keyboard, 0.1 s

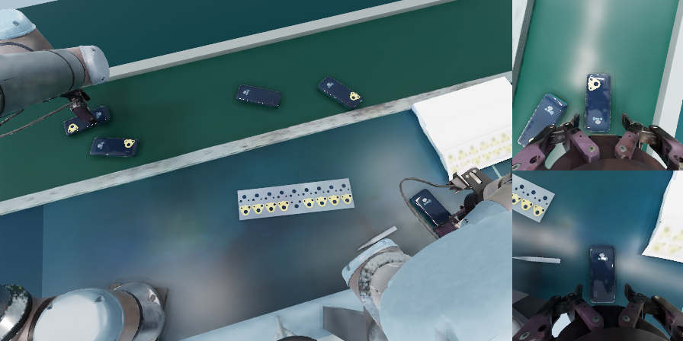R 448 718 164, 0 100 0, 84 0 54, 87. L -527 726 513, 1 100 0, -46 1 89, 88. Camera 748, -3 92 39, 100 3 0

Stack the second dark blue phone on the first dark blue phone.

R> f3
